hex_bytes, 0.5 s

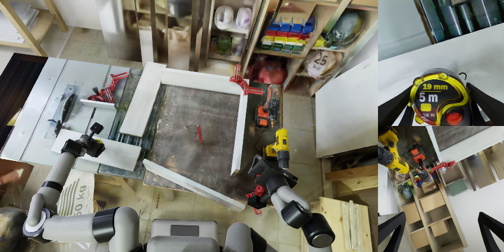R 263 750 226, 4 61 79, -86 -38 34, 89. L -418 1108 420, 18 93 32, 87 0 -50, 59. Camera 1172, 1 90 43, 100 -2 0

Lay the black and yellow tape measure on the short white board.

8008008008008008000327567898A58038087BDCF8
